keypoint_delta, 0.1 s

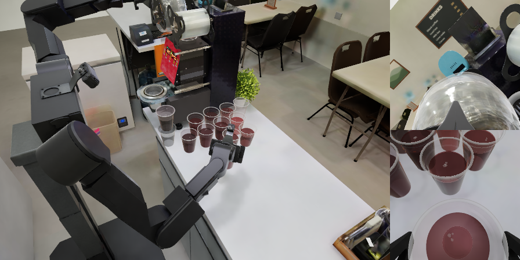R 137 749 725, 26 66 71, 94 0 -34, 87. L -167 254 1145, 95 -1 32, 23 70 -68, 0. Camera 882, 0 66 75, 100 0 0

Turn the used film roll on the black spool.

R509509493505504495496503497 L512499508499504503499503502
